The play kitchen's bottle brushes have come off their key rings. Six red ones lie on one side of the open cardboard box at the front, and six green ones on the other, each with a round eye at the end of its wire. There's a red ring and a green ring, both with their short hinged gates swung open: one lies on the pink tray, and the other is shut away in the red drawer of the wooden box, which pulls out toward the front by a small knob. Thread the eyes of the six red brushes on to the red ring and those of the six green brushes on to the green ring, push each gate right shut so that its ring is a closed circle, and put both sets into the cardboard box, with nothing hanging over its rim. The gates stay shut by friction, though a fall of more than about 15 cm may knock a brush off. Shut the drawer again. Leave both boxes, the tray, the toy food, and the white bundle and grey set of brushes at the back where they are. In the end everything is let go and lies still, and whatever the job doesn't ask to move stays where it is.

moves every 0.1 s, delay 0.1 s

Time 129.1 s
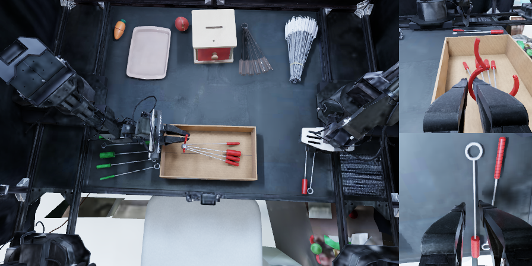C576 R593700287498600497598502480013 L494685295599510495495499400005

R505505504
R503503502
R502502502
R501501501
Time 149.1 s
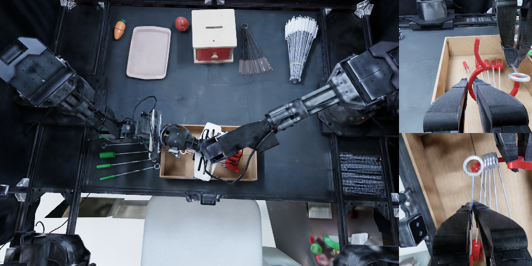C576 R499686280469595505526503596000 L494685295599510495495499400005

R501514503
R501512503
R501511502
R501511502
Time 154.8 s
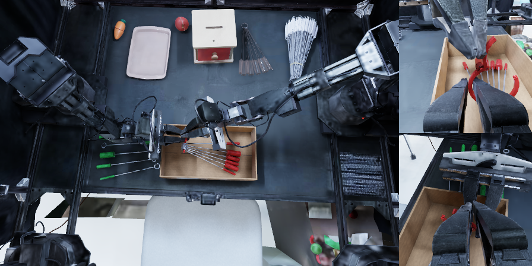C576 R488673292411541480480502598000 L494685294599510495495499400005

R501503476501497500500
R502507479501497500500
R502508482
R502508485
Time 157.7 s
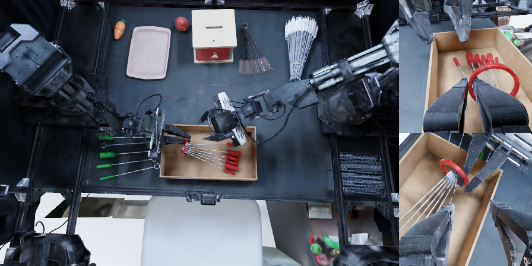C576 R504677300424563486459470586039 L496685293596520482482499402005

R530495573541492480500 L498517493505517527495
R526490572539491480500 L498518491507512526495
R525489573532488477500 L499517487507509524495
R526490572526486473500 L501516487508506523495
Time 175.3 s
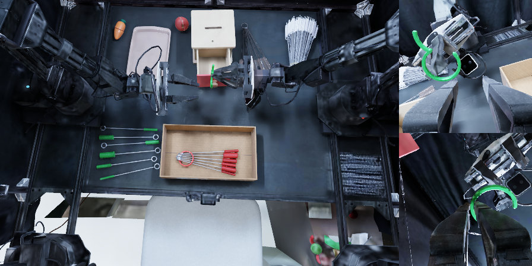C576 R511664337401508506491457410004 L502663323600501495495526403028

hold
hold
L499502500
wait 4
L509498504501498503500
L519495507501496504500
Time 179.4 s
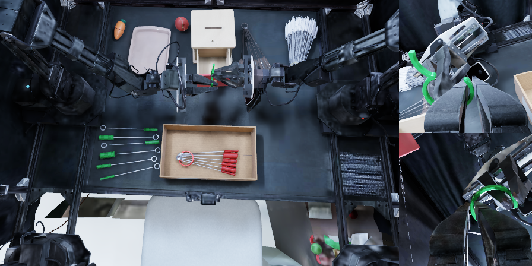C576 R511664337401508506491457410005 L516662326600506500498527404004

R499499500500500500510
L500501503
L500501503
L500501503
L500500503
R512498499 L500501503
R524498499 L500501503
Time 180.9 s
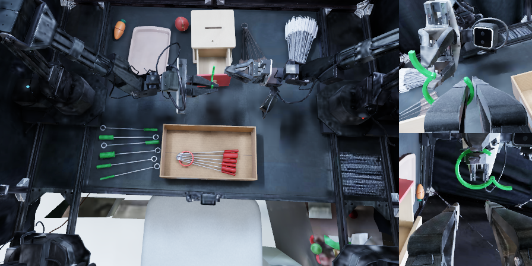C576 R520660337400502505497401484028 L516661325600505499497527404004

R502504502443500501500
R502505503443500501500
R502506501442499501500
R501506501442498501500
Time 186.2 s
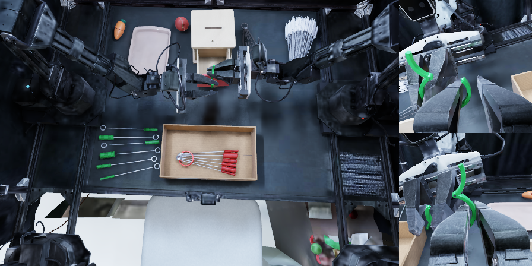C576 R507660337400494503503499600003 L516662325600506499497527404016

hold
L486499501
L472498501
L464515504494491504484
L462534507488483509484
R505506489 L472557511482471514494
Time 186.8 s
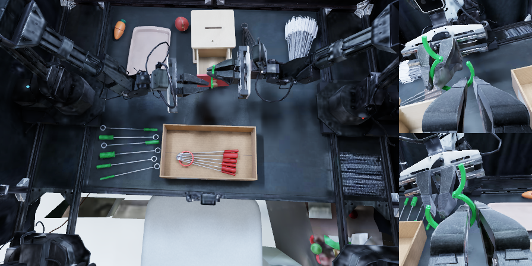C576 R507660337400494503503499600003 L508663327600508505503521402003

R510512479498500498498 L482572518478461516500
R517523463498500496498 L498573530479453515500
R521531455499501494498 L510564539483449512500
R524536451499500492498 L512543545489460507500
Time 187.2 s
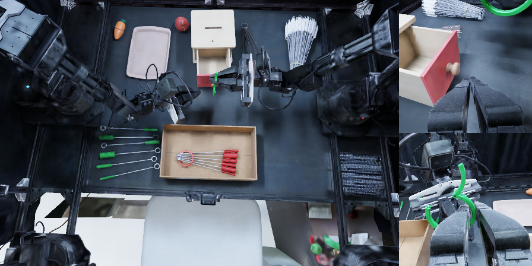C576 R510662330400494505505502600003 L504685333584531544546502411000

R525538452500500492498 L509526544493473504500
R525539454500501492498 L503512548498486502500
R526539454501501492498 L499507548500494502500
R526538454502500492498 L497504546
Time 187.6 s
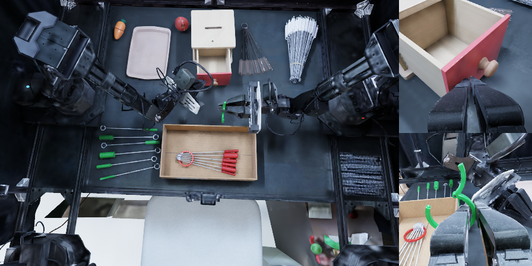C576 R516671312400500506506505600003 L507693347566539564570497429000

R526538456503499492498 L494504547
R522532466503500494498 L494502544
R517525474503500495498 L493501542
R509516487503500497498 L494500532
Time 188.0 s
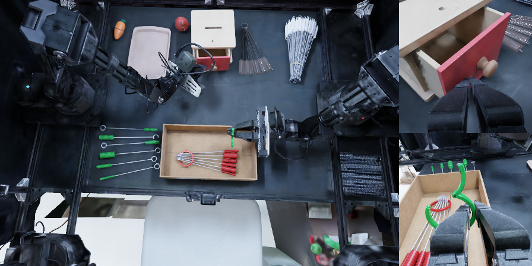C576 R523681297400506505505505600003 L508694362565539565571498429000

R504510494502499498498 L494500524
R502507499 L495500517
R502506500 L495500517
R502506501 L495500513
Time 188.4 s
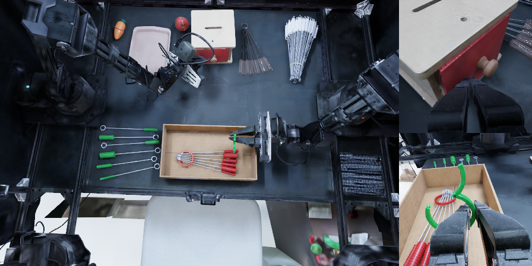C576 R524683294400507505505504600003 L508694369566539565571498429000

R502506500 L495500509
R502505500 L496500505
R501503501 L496500505
R501503500 L496500505
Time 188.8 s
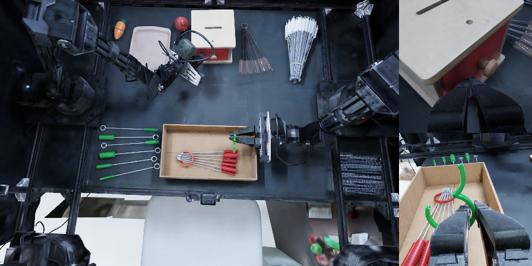C576 R525684294400508505505503600003 L507694371566539565571499429000

R501502500 L496500505
L496500505
L497500505
L498500504
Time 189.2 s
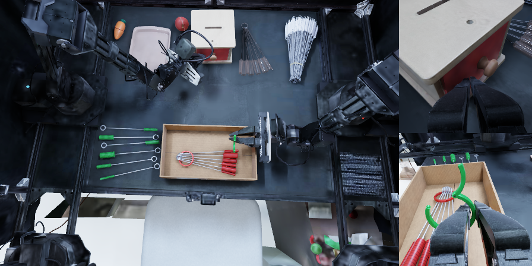C576 R525684294400508505505503600003 L507694371566539564570499429000

L498500504
L498500502
hold
hold
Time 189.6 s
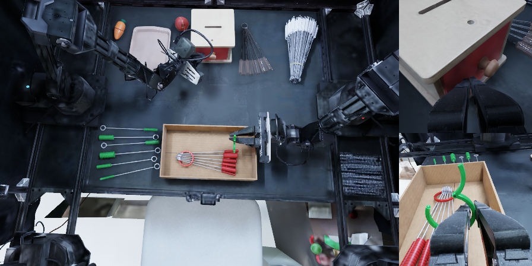C576 R525684294400508505505503600003 L507694372565539565571499429000

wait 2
L495497489500502498500
L490494478500505497500
L484491459496512498514
L481491442491519500514
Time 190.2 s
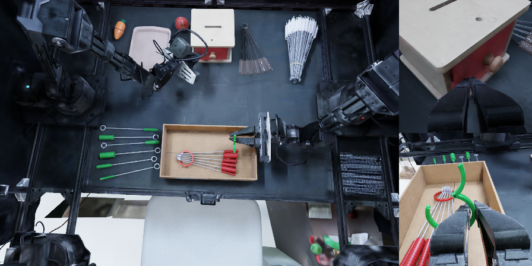C576 R525685294400508505505503600003 L501692369567539563570496428003

L477493430485525503510
L473496425480529506500
L470498423477531510500
L468500422475532514500
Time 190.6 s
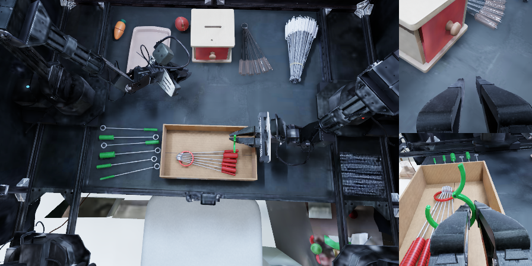C576 R525685294400508505505503600003 L493689350578551536550482415012

L467501422477530517500
L464501424480528520500
L468501429482524523500
L475502448489517521500
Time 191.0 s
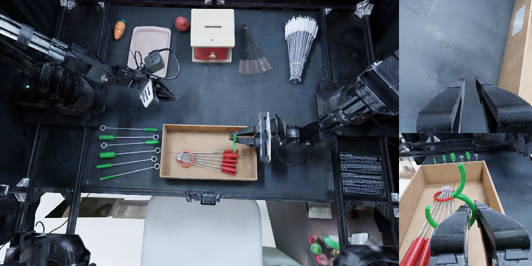C576 R525685294400508505505503600003 L478688323568572489527462412012

L476499448492518526500
L472498441498519531500
L467497430501519535500
L466505429509518533500
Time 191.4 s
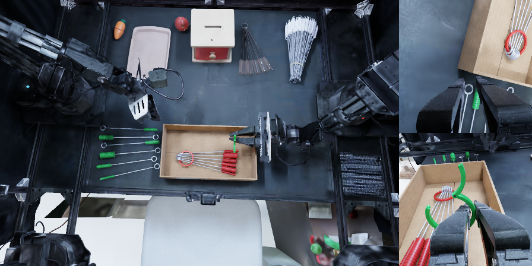C576 R525685294400509505505503600003 L467687305536590475527464410012

L466512431514517531500
L469520436517515525500
L471524441519514520500
L481526460515510510500
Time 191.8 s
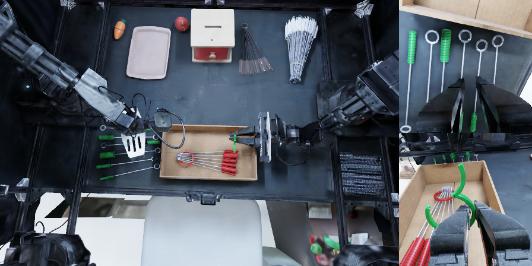C576 R525685294400509505505503600003 L456692287504599487522487403012

L489525476511507503500
L498516488506504500500
L500507492503503499500
L500503493502503500500
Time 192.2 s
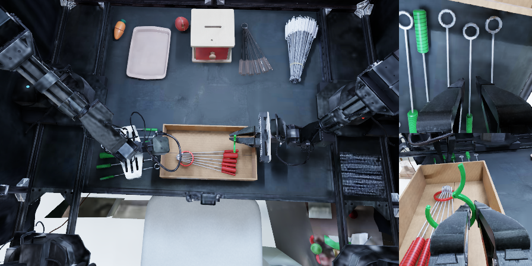C576 R525685294400509505505503600003 L452699280498600499518499402012

L499502492501503500500
L499501492501503500500
L499501492501503500500
L499501494
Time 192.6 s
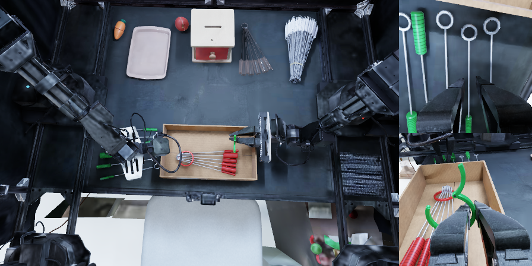C576 R525685294400509505505503600003 L452699279499600499516499401012

L500501497
hold
hold
hold
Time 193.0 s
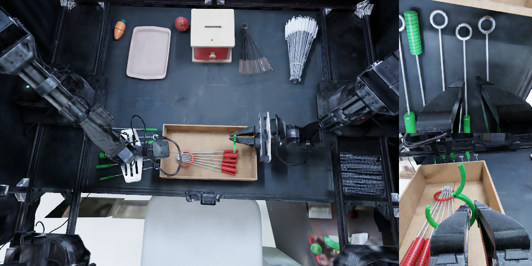C576 R525685294400509505505503600003 L452700278499600500515500401012

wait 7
L498508503
L497517505500501500500
L496520506
L496519506
L496517506
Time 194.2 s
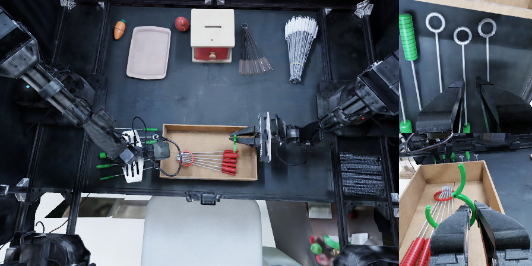C576 R525685294400509505505503600003 L452704278500600499515499401012

L496516505
L496512506
L496508506
L496505506
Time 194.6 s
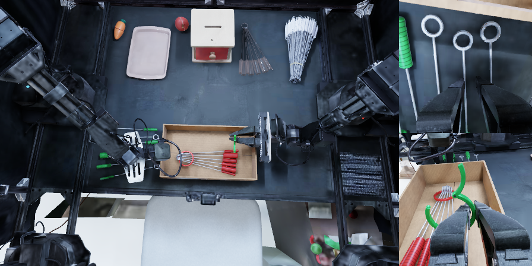C576 R525685294400509505505503600003 L452707278500600499515499401012

L496504505
L496504506
L496504506
L496503505
L497502504
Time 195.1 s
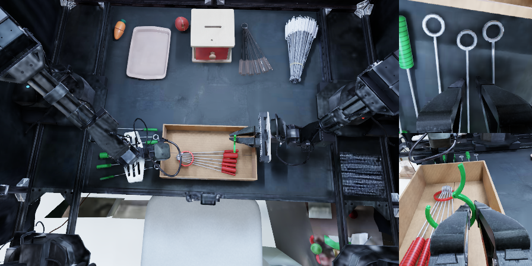C576 R525685294400509505505503600003 L452708278500600499515499401012

L498501503
L498501503
L499501502500500501487
L499501502500500501487
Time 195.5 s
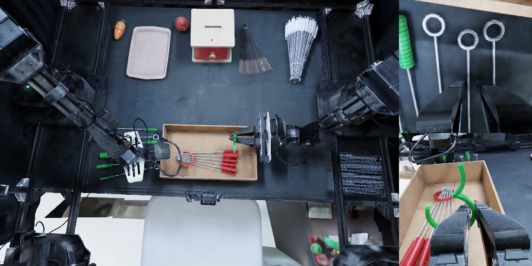C576 R525685294400509505505503600003 L452708279499600500514500401008

L498501501
L499501501
L498501501
L498501501
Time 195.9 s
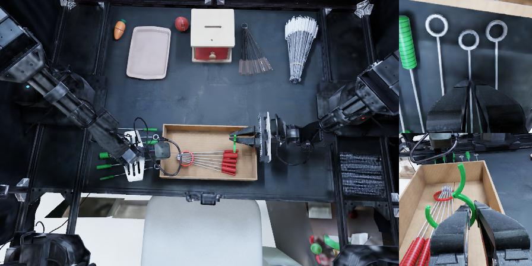C576 R525685294400509505505503600003 L452708279499600500514500401001

L497488501501500500499
L496473500
L496452500500500498499
L498438496499500496499
L515435496497502494499
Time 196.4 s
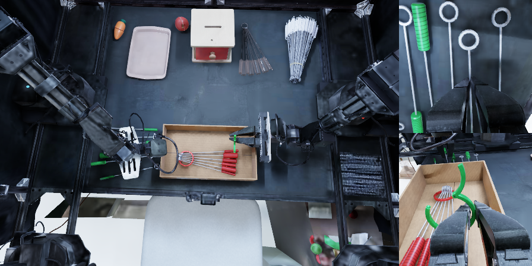C576 R525685294400509505505503600003 L449699281498600502514502401001

L529437497496504493499
L553452502495507491499
L571465506494509489499
L581474509495511488499
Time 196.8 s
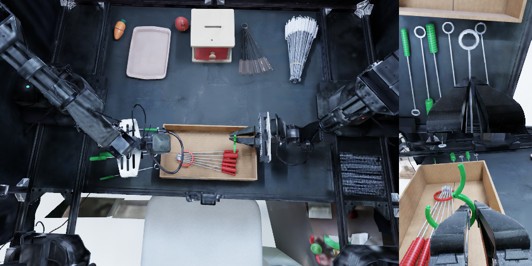C576 R525685294400509505505503600003 L460682281504600498505498400001

L583477508496513488499
L583478507498515488499
L583477507499516487499
L578478507500516487499
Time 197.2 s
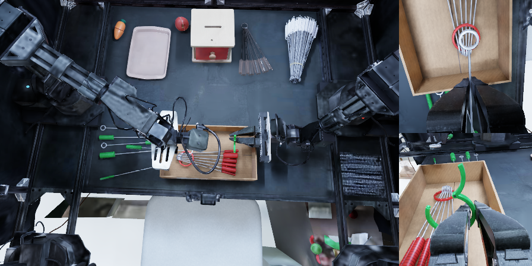C576 R525685294400509505505503600003 L487677283515599493486495401001

L574477507500515487499
L556485505500511490499
L540492503500507492499
L526498500499503494499
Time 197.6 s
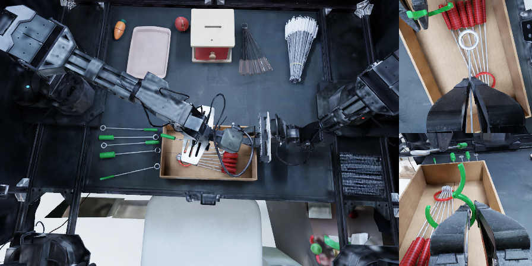C576 R525685294400509505505503600003 L508674285524597491468499405001

L519500498498501495499
L515502499498500496499
L514503500498500497499
L513503500498500497499
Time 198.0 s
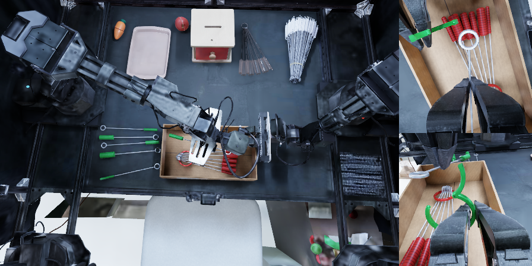C576 R525685294400509505505503600003 L513680285525596491466500406001

L513502500498500497499
L511497499498500496499
L508492499499499497499
L507489498499499497499
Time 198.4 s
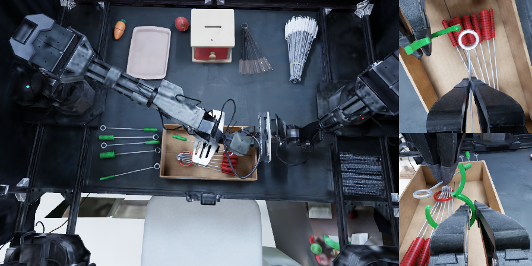C576 R525685294400509505505503600003 L514683285525596490466499406001

L506489498499500497499
L507488498498499497499
L507487498498499496499
L505490498499500497499
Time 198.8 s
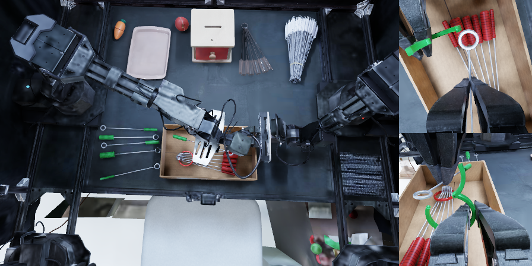C576 R525685294400509505505503600003 L515683285525596490465500406001

L504491499
L502492499
L501494500
L500496500
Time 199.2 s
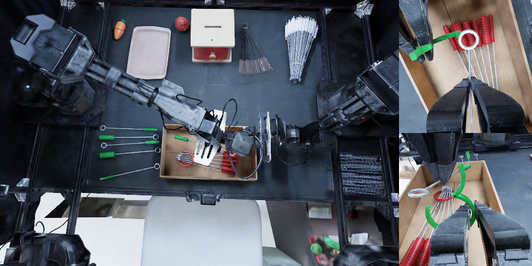C576 R525685294400509505505503600003 L516681285527596490465500406001

L500497500
hold
hold
hold
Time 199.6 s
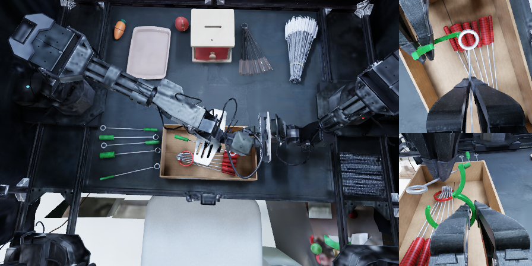C576 R525685294400509505505503600003 L516680285527596489465500406001

hold
L503502502499496500499
L506505504498493500499
L505506505499495500499
L503507504
L501511502
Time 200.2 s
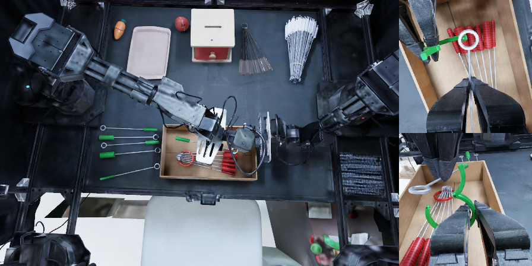C576 R525685294400509505505503600003 L517680286529595489471498404001

L501515501501499502499
L501517502
L500520502501499504499
L500521501501500503499
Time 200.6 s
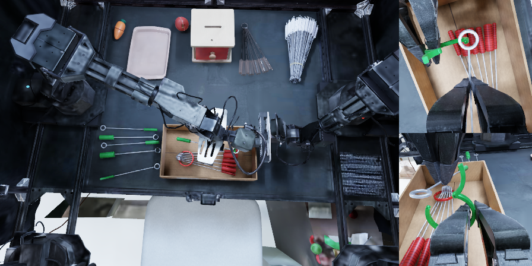C576 R525685294400509505505503600003 L518681285529595489471498404001

L500522501501500503499
L501523502501499503499
L500525503501499504499
L499521502501499504499
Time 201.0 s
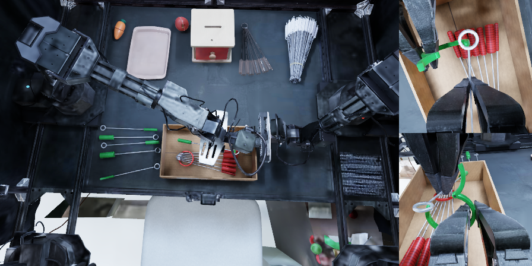C576 R525685294400509504505502600003 L519685285529595489472498404001

L499518502501499503499
L499513502
L499511502
L498511502
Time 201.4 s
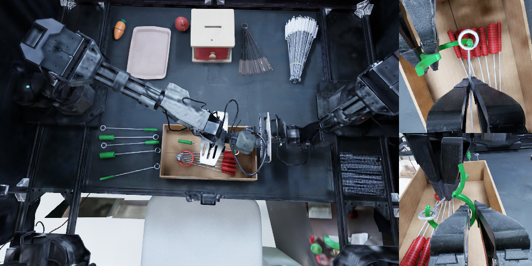C576 R525685294400509504504502600003 L519687285528595490472498404001

L498511502
L498509502
L499506502
L499504501
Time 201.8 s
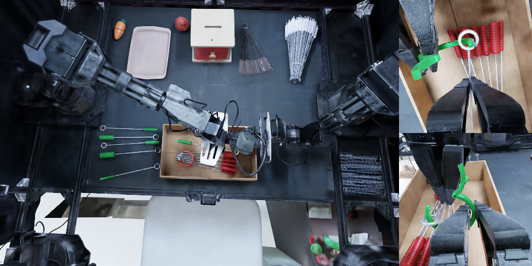C576 R525685294400509504504502600003 L519689286527596490472498404001

L499502500
hold
hold
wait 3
L499500500500500500514
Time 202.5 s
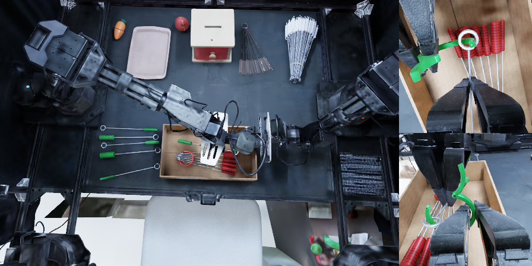C576 R525685294400509504505502600003 L519689286526596491473498404001

L499500500500500500513
L499501500500500501509
hold
hold
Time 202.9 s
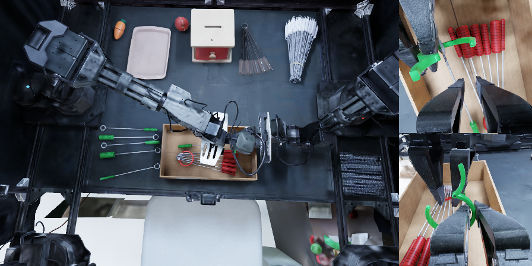C576 R525685294400509504505502600003 L518690286526596491473498404013

hold
L493489499
L484479499
L464475493498495502500
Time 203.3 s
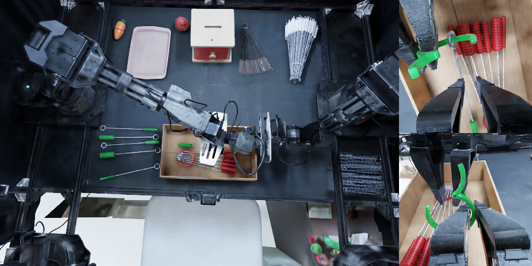C576 R525685294400509504505502600003 L517689286525597491473498404013

L448475486497491504500
L433487478497489508500
L428495475497487509500
L425501476499487510500
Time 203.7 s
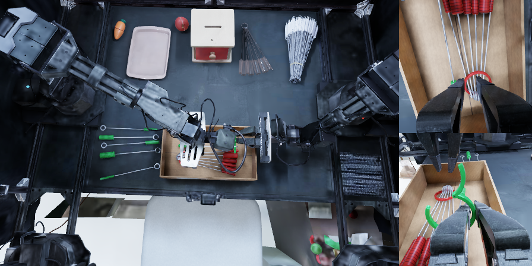C576 R525685294400509504505502600003 L496684283517598492490493401013

L424503476500488510500
L424506477501489510500
L424509478502489510500
L435524482504488509500
